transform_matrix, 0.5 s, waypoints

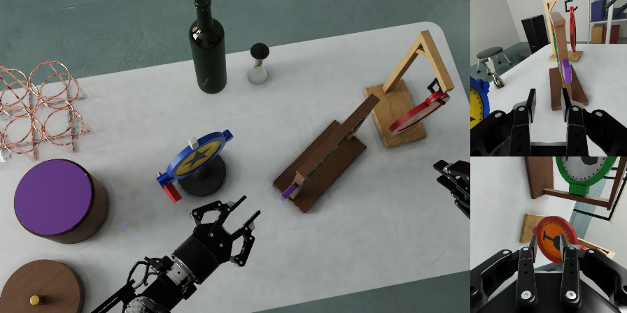R 370 -376 185, 73 25 -64, 55 33 76, 35. L 363 -13 144, 60 -78 -16, -80 -57 -19, 35. Camera 202 34 1011, 29 -4 -96, -14 -99 0
right matrix: -0.403 0.555 0.728 0.370 0.909 0.332 0.251 -0.376 -0.102 0.763 -0.638 0.185; gripper: 0.035
left matrix: -0.056 -0.795 0.604 0.363 -0.247 -0.575 -0.780 -0.013 0.967 -0.193 -0.164 0.144; gripper: 0.035

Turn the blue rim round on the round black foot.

right matrix: -0.402 0.557 0.726 0.360 0.909 0.336 0.246 -0.379 -0.107 0.760 -0.642 0.189; gripper: 0.036
left matrix: -0.123 -0.754 0.645 0.381 -0.431 -0.545 -0.719 0.048 0.894 -0.366 -0.258 0.172; gripper: 0.036
